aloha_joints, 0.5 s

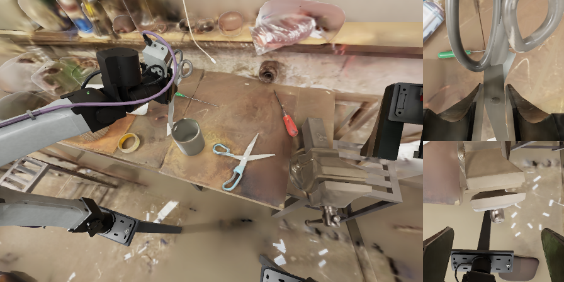R joints -11 85 109 -86 -6 -11, 277 -352 301, 48 2 -88, 2 -100 -1, 87. L joints -25 87 69 -6 -17 6, 439 163 227, 91 -10 -40, -20 -96 -21, 21. Camera 89 -127 590, 44 25 -86, 28 -95 -14
[-0.438, 1.525, 1.200, -0.101, -0.298, 0.097, 0.24, -0.200, 1.487, 1.905, -1.503, -0.110, -0.185, 1.00]

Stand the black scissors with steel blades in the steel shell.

[-0.455, 1.453, 1.212, -0.016, -0.334, 0.066, 0.00, -0.200, 1.487, 1.905, -1.503, -0.110, -0.185, 1.00]
